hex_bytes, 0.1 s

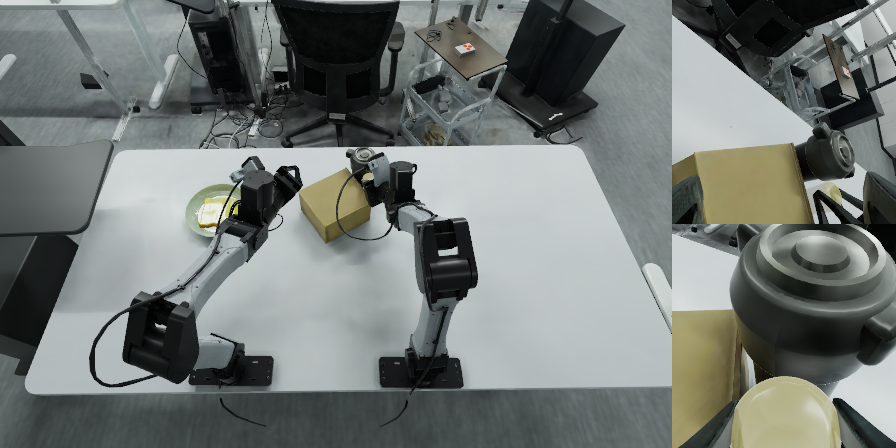R 94 855 683, -38 47 79, 88 -7 46, 42. L -131 730 588, 22 37 90, 66 -74 14, 75. Camera 984, -1 85 53, 100 1 0

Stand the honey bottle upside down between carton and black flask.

7FD8018068008008009D78008008008008008003D4
